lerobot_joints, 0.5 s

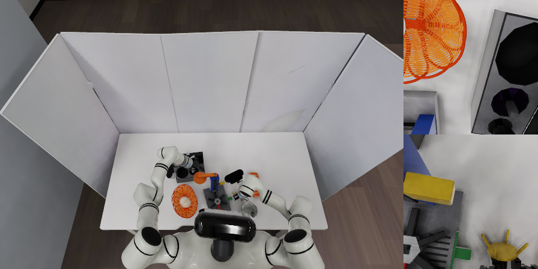R joints 38 108 -131 -89 31 85 37, 315 -133 31, 19 -1 -98, 44 -89 10, 21. L joints -54 -110 85 38 126 70 -292, 451 86 75, 15 -45 -88, 95 31 0, 10. Camera -84 42 1311, 52 3 -85, 2 -100 -2
{"right_j1.pos": 38.2, "right_j2.pos": 108.2, "right_j3.pos": -131.2, "right_j4.pos": -89.1, "right_j5.pos": 31.1, "right_j6.pos": 85.1, "right_j7.pos": 36.8, "right_grip.pos": 35, "left_j1.pos": -54.1, "left_j2.pos": -109.5, "left_j3.pos": 84.6, "left_j4.pos": 37.7, "left_j5.pos": 126.2, "left_j6.pos": 70.4, "left_j7.pos": -292.4, "left_grip.pos": 16}

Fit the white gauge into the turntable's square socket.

{"right_j1.pos": 25.7, "right_j2.pos": 98.0, "right_j3.pos": -111.6, "right_j4.pos": -95.6, "right_j5.pos": 59.8, "right_j6.pos": 77.7, "right_j7.pos": 23.0, "right_grip.pos": 73, "left_j1.pos": -53.0, "left_j2.pos": -106.5, "left_j3.pos": 84.5, "left_j4.pos": 49.7, "left_j5.pos": 126.4, "left_j6.pos": 79.1, "left_j7.pos": -300.0, "left_grip.pos": 0}
